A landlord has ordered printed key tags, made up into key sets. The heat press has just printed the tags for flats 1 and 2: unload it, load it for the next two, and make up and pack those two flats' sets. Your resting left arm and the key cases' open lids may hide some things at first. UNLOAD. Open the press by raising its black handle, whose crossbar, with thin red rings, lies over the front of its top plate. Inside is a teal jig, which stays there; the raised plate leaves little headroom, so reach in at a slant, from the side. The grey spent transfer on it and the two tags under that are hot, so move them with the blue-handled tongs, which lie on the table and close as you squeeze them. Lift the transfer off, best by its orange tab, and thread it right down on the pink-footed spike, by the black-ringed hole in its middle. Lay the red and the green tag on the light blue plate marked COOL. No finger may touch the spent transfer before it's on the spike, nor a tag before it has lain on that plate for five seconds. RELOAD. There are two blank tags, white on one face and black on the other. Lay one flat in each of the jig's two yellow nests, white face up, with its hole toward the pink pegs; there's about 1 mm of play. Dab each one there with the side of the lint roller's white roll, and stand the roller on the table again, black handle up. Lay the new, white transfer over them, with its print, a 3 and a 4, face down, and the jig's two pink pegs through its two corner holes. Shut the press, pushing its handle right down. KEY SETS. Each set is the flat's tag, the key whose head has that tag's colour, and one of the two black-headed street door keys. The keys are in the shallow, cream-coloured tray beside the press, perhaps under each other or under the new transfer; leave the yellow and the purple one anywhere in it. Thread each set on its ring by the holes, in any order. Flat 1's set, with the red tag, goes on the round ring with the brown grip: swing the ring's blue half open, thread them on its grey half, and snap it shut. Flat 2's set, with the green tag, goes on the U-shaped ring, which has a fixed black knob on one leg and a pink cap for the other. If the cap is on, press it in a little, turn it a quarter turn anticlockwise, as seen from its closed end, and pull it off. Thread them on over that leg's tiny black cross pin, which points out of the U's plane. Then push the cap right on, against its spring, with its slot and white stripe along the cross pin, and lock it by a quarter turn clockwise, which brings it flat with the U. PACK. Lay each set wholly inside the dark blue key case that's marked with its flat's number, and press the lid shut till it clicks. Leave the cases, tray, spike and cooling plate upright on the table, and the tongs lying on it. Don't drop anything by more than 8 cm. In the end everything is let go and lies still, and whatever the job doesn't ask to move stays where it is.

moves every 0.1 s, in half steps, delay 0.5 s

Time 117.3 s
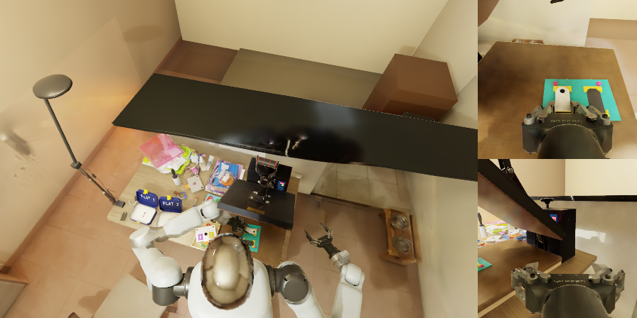C556 R604817357460526588591501541103e592775215 L520839354571569486481500402029e388782320

hold
hold
hold
hold
hold
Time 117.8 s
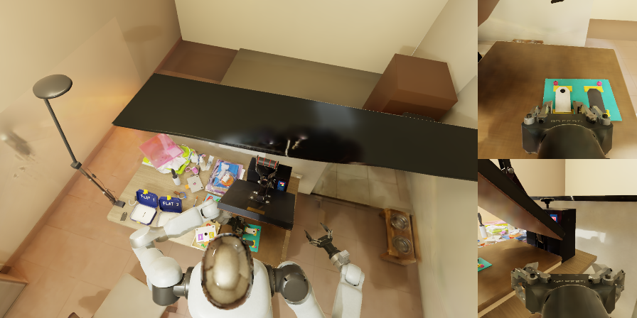C556 R604817357460526588591501541103e592775215 L520840354571569485481499402041e387782319

hold
L490478490
L477458483
L453464488502494500505
L440480493502488498505
L432494497500486500500
L434496501502486500500
L432498505502484498500
L432500503500484498500
L432500505500484500500
L432500505500484500500
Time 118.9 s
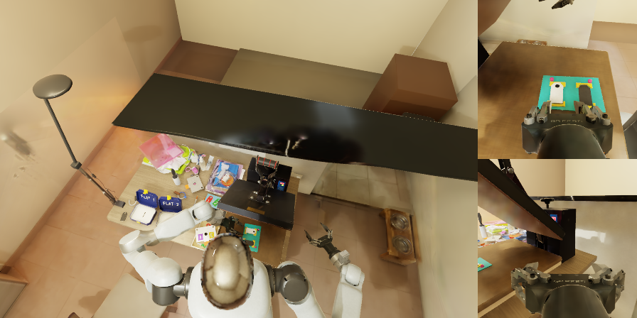C556 R604817357460526588591501541103e592775215 L510834352572568489486499401045e379777312

L430502505502484500500
L430502505502484500500
L430504503500484500500
L430506505500484500500
L430508505500484500500
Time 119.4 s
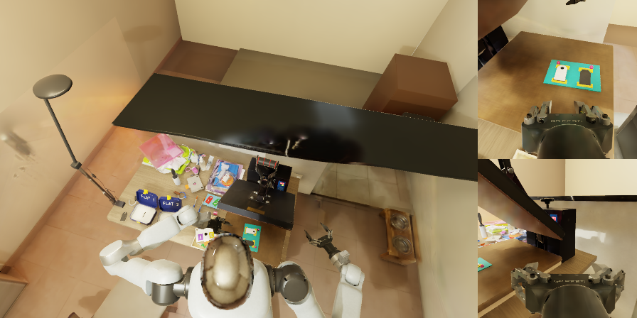C556 R604817357460526588591501541103e592775215 L492833353574567500501500400045e366768298

L430508505500484500500
L430508503500484500500
L428510505500484500500
L428512505500484500500
L426514505500482502500
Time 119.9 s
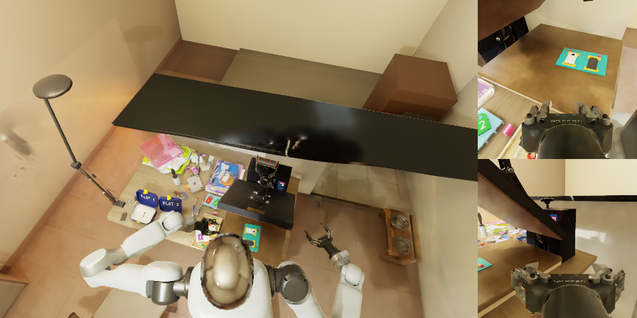C556 R604817357460526588591501541103e592775215 L474834355574566512516500401045e357755286

L426516503500482502500
L428514503500484500500
L426516503500484500500
L424516503500484502500
L424516503500484502500
